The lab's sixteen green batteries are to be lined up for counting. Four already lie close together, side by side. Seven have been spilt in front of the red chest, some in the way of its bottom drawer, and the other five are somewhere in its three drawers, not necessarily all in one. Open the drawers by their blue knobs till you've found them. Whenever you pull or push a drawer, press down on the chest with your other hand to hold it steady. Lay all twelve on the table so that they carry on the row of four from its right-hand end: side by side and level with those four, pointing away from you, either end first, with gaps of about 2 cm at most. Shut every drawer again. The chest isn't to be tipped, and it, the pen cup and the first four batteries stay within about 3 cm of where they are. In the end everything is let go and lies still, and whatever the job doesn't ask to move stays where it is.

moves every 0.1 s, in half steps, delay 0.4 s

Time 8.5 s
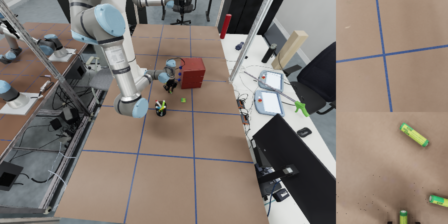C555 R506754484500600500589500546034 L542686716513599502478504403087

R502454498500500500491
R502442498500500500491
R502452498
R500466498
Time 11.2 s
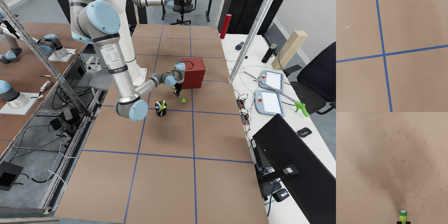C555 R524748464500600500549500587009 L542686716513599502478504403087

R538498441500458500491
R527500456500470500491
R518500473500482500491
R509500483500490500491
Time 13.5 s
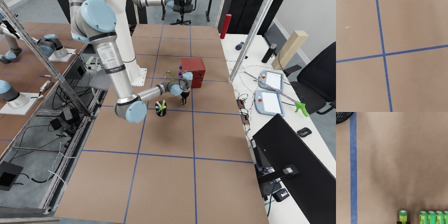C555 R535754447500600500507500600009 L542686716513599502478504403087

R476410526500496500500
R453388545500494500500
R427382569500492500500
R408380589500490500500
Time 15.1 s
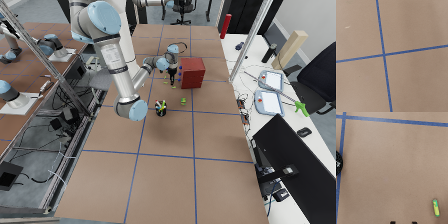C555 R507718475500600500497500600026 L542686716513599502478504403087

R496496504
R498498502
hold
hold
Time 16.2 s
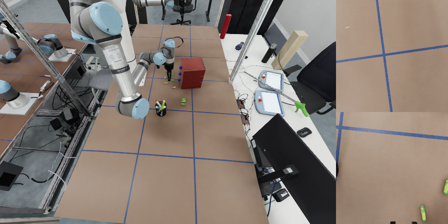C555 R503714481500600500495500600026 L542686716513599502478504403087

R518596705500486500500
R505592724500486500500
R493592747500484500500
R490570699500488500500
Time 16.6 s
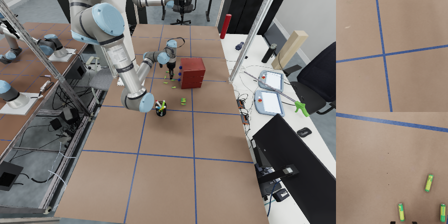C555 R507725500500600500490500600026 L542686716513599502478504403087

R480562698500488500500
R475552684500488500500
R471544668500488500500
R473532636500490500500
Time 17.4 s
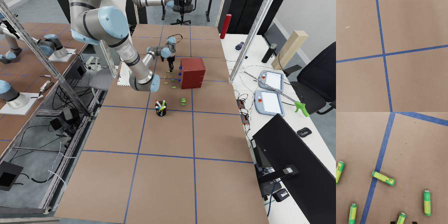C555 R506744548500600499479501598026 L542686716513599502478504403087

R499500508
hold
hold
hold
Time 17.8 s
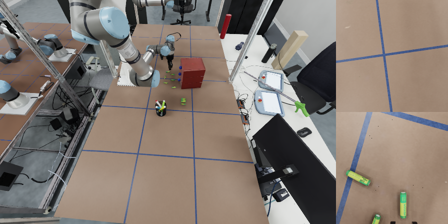C555 R504746557500600499477501597026 L542686716513599502478504403087

hold
R492508499
R484518497
R476526494
R471534490
R469538488
R473530490
R481534493
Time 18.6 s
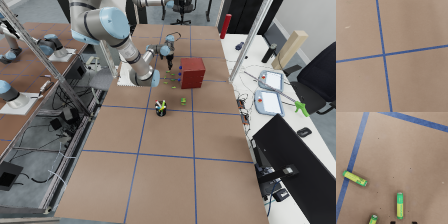C555 R504746558500600500477500597026 L542686716513599502478504403087

R488536495
R494532496
R498526494
R498518494
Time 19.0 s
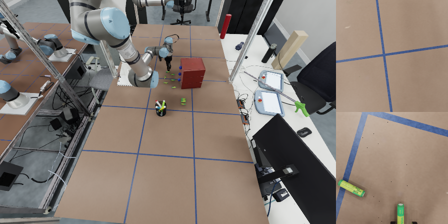C555 R500750557500600500477500597026 L542686716513599502478504403087

R500510494
R500508494
R500504496
R500502496500500500474
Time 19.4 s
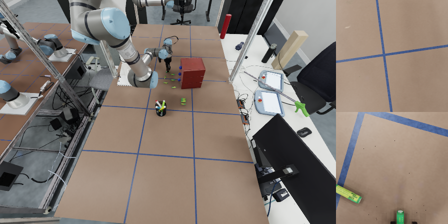C555 R499753557500600500477500597026 L542686716513599502478504403087

R500502498500500500474
R500500498500500500474
hold
R500472496500500500488
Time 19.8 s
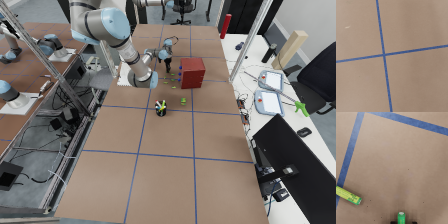C555 R499754557500600500477500597026 L542686716513599502478504403087

R497448492500500502492
R491420459500504502492
R485400427500506500492
R481392393500508500492
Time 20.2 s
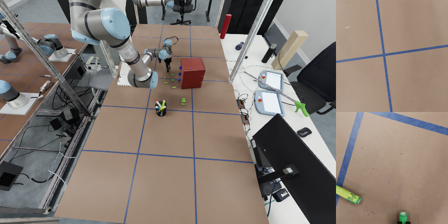C555 R499754557500600500477500597009 L542686716513599502478504403087

R475390369500510500492
R470388356500512500492
R476414385500510500492
R476414381500510500492
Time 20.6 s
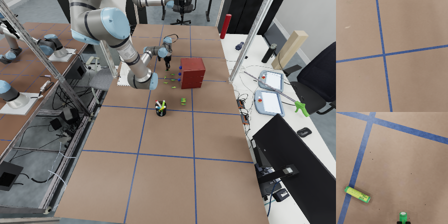C555 R498746553500600500478500598009 L542686716513599502478504403087

R476420385500508500492
R476418381500508500492
R482436409500506500492
R488456437
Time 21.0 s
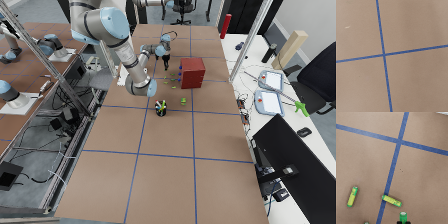C555 R495734538500600500482500598009 L542686716513599502478504403087

R493474462
R499486480
R501492488
R501496492
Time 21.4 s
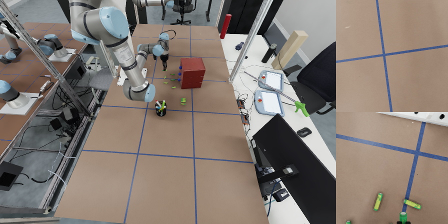C555 R492725525500600500485500599009 L542686716513599502478504403087

R502496494
R502496496
R502496496
R502496496
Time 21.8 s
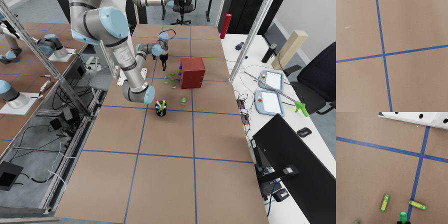C555 R491723522500600500486500599009 L542686716513599502478504403087

R502498498
R502498498
R502498498
R502498498
R502498498
hold
R517510483498502500492
R558538436498506500492
R615574366496512500492
R671608278496518500492
R649594303498516500492
R610568346498512500492
R624574297500514500492
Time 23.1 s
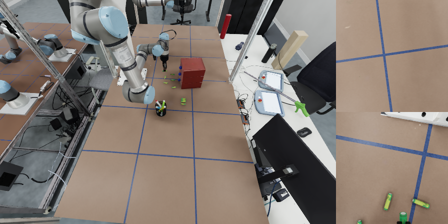C555 R494724519500600500487500599009 L542686716513599502478504403087

R640580232500518500492
R618566263500516500492
R586548318500512500492
R582544290502514500492
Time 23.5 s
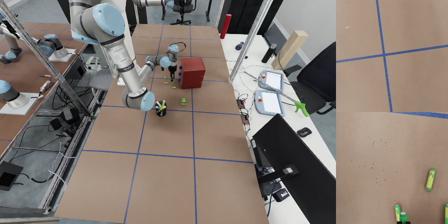C555 R511735497500600498494502600009 L542686716513599502478504403087

R575542274502514500492
R559534311502512500492
R547526334502510500492
R527516392502506500492
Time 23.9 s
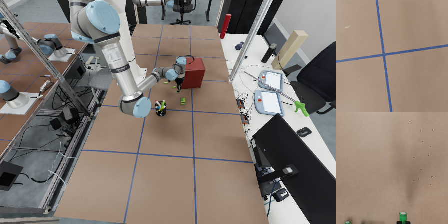C555 R525743470500600498500502600009 L542686716513599502478504403087

R516510435
R508506465
R505504484
R501504492
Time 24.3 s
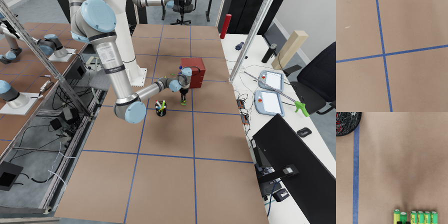C555 R533747447500600499505501600009 L542686716513599502478504403087

R502502496
hold
hold
hold
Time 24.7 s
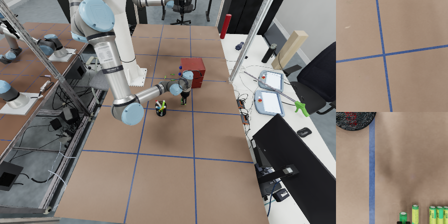C555 R534747442500600500506500600009 L542686716513599502478504403087

R500514498
R502526498
R502530498
R500534500
R500536504
R498530504
R498524504
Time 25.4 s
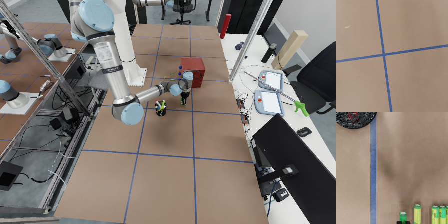C555 R535749441500600500506500600009 L542686716513599502478504403087

R498516504500500500514
R498510504500500500507
R498506504500500500507
R498502504500500500507
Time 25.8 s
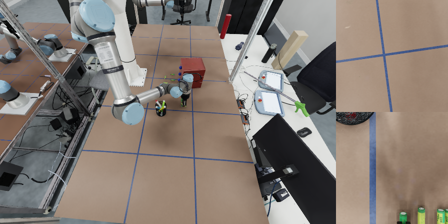C555 R535752440500600500507500600009 L542686716513599502478504403087

R498472504
R498442504
R469412514
R439388520500500496500
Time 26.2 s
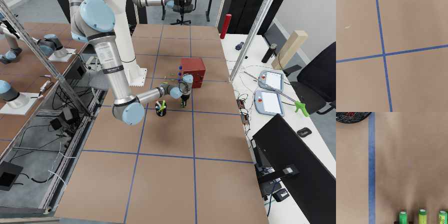C555 R535754440500600500507500600017 L542686716513599502478504403087

R404382533
R378380540500502494500
R396412535500502496511
R386414538500502496511
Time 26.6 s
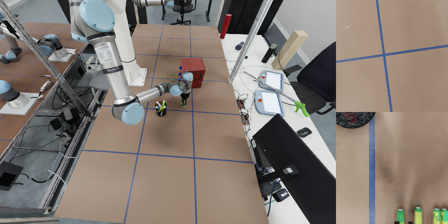C555 R534748441500600500507500600015 L542686716513599502478504403087

R380412540500502494511
R367404545500502494511
R355396548500502494500
R386418538
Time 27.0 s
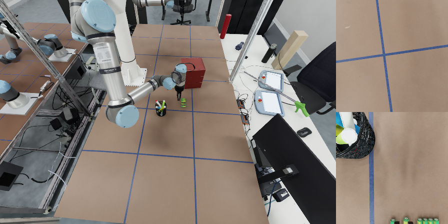C555 R522735445502600500507500600015 L542686716513599502478504403087

R392422533
R396426533500500496500
R422444525
R443460518
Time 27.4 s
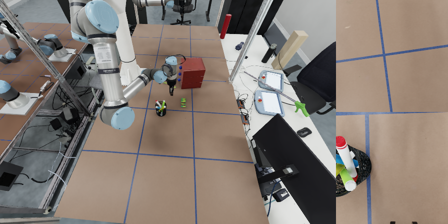C555 R507724451504600500508500600026 L542686716513599502478504403087

R467476510
R482488505
R492494503
R496498500
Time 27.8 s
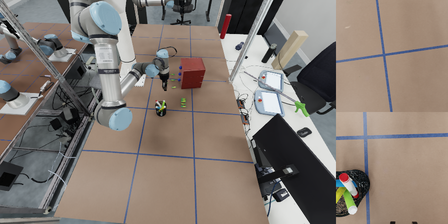C555 R495715455506600499508500600026 L542686716513599502478504403087

hold
hold
hold
R504506506
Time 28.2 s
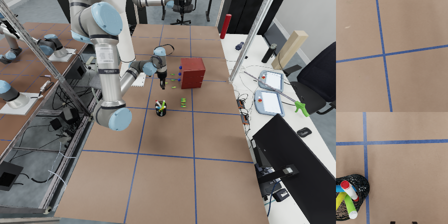C555 R492713456506600499508500600026 L542686716513599502478504403087

R516524527
R536548560498502498500
R557576600498502496500
R576600645498502494500
R587618688497502492500
R592626728499502490500
R569596688499502492500
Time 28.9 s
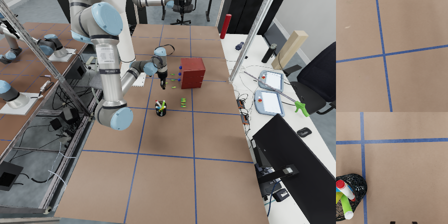C555 R494716458506600499509500600026 L542686716513599502478504403087

R565592710499502492500
R558582731499502492500
R543562687500502494500
R538556710500502494500
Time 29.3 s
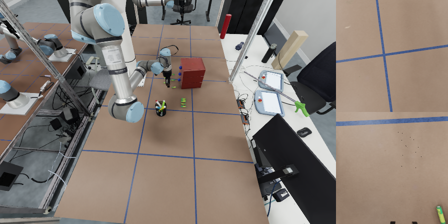C555 R503729478509600498509501600026 L542686716513599502478504403087

R531548722501502492500
R524540735501502492500
R518528731501502492500
R510518702502502494500
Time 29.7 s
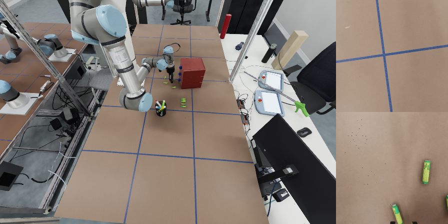C555 R510739503512599497510501599026 L542686716513599502478504403087

R505508656
R501504602
R500500560
R500500532
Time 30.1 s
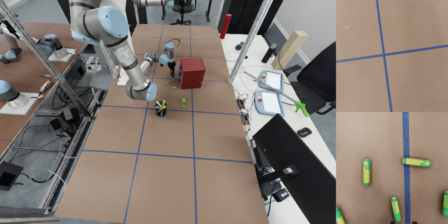C555 R514745530516599498511501599026 L542686716513599502478504403087

R501498516
R501498510
R500498506
R500500504
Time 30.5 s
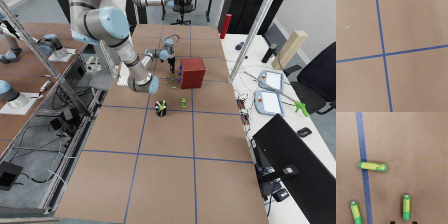C555 R514746544517599498512500599026 L542686716513599502478504403087

hold
hold
hold
hold
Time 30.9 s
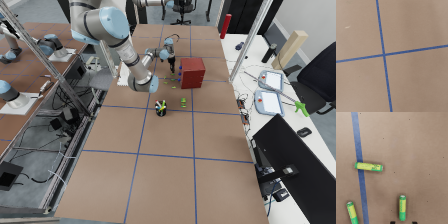C555 R514746545517599498512500599026 L542686716513599502478504403087

R496510504
R492520503
R488532503
R484538503
R486534501
R492538499
R498540496
R500532496
R502526496
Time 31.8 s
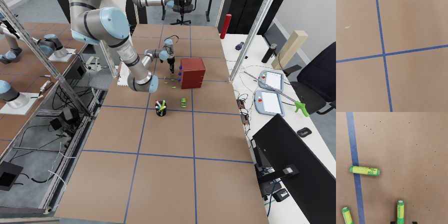C555 R513748546517599498512500599026 L542686716513599502478504403087

R500516496
R500510498
R500504498
hold
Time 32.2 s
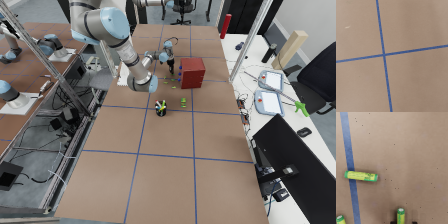C555 R512753546517599498512500599026 L542686716513599502478504403087

R500502498500500500474
R500500498500500500474
R500500498500500500474
hold
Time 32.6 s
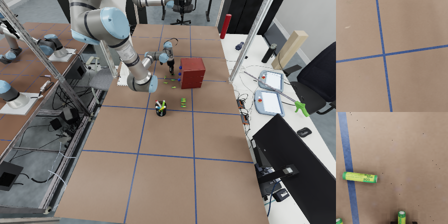C555 R512754546517599498512500599026 L542686716513599502478504403087

R498474496500500500488
R496448494500500500492
R483420461498500500492
R475402428498500500492
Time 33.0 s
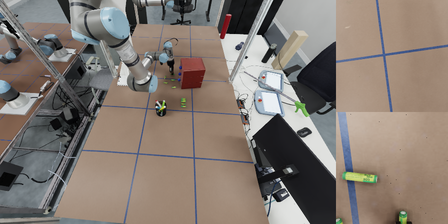C555 R512754546517599498512500599010 L542686716513599502478504403087

R467394394
R461392370500498502492
R456392357
R466418386
